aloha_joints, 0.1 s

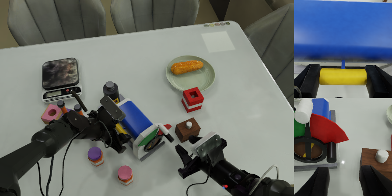R joints 23 83 -12 0 -40 2, 284 -153 96, 80 40 -45, 44 -90 -1, 34. L joints -27 109 -66 -51 29 77, 373 32 72, 30 -54 -79, -87 -49 0, 48. Camera 13 7 743, 57 -9 -82, -16 -99 0
[-0.466, 1.901, -1.153, -0.891, 0.501, 1.342, 0.49, 0.393, 1.447, -0.211, -0.006, -0.704, 0.032, 0.34]

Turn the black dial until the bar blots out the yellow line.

[-0.470, 1.908, -1.161, -0.857, 0.512, 1.304, 0.37, 0.450, 1.509, -0.217, -0.001, -0.809, 0.024, 0.36]
